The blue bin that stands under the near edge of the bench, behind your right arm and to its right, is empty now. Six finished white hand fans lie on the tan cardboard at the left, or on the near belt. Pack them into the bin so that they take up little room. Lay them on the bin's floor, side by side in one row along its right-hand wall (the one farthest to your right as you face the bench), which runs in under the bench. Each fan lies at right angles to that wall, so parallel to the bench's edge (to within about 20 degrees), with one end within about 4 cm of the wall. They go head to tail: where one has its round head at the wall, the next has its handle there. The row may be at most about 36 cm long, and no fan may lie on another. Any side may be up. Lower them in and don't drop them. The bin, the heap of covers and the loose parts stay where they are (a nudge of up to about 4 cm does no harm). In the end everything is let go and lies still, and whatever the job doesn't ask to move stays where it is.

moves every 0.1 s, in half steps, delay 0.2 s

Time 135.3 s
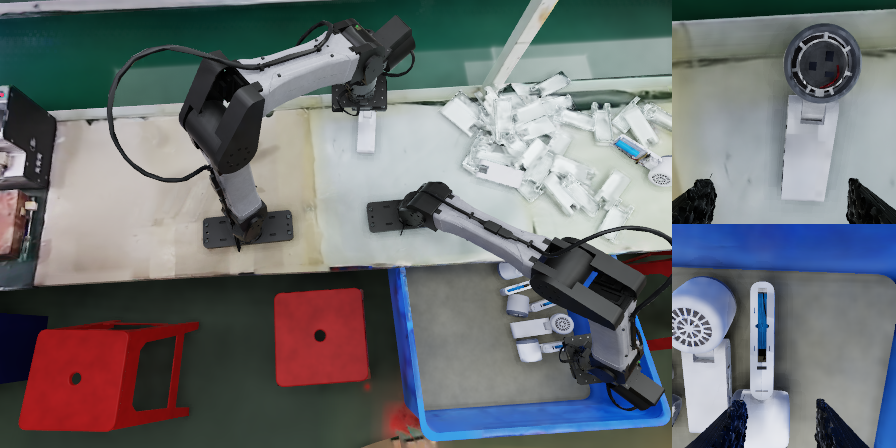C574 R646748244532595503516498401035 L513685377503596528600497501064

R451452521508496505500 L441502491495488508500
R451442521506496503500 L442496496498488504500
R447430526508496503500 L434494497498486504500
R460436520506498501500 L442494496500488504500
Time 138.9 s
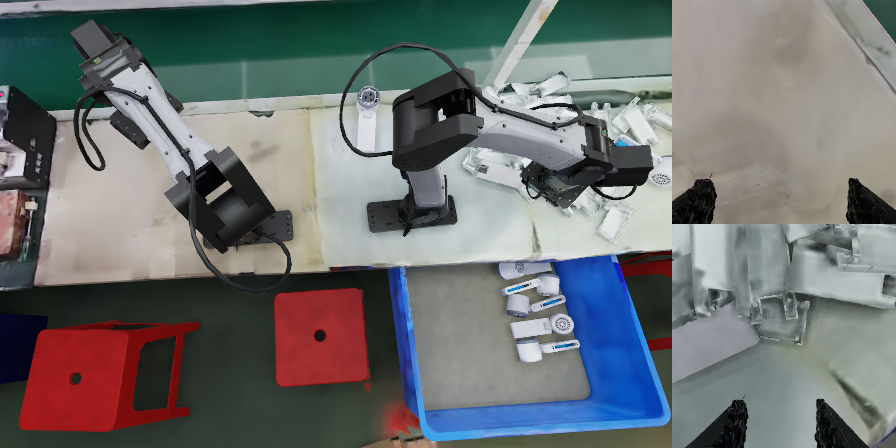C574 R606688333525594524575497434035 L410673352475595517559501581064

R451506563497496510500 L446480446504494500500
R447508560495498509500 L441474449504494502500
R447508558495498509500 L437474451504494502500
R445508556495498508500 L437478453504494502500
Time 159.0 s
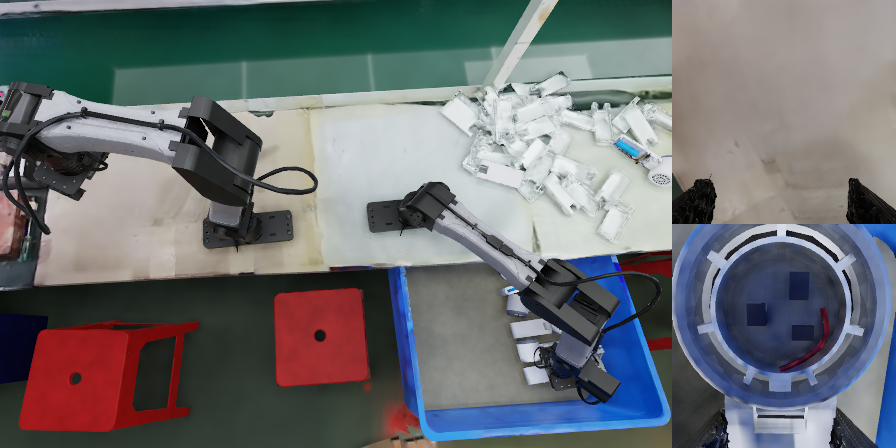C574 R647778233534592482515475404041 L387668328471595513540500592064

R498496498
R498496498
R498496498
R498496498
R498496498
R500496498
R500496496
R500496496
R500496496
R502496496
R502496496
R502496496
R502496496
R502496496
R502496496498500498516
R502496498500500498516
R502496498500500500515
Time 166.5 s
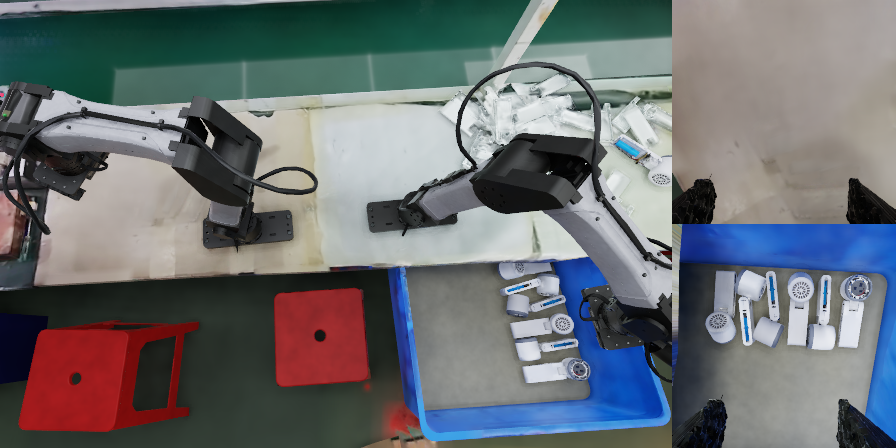C574 R625687265536593508519501402055 L387668328471595513540500592064

hold
hold
hold
hold
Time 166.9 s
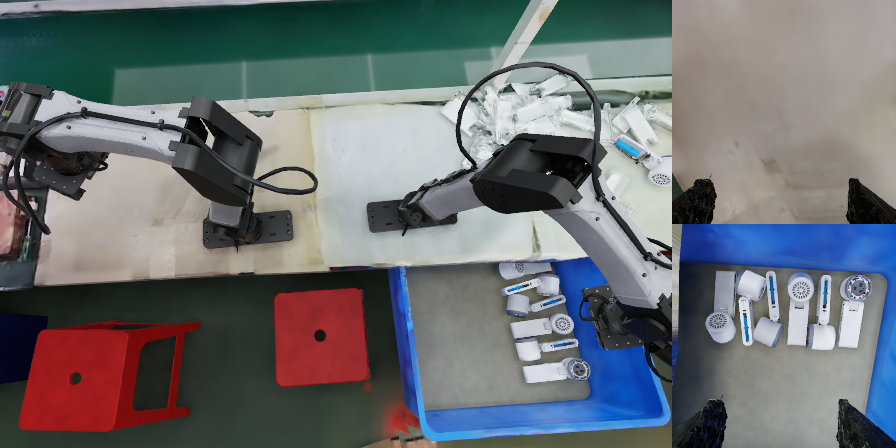C574 R625687265536593508519501402055 L387668328471595513540500592064

done
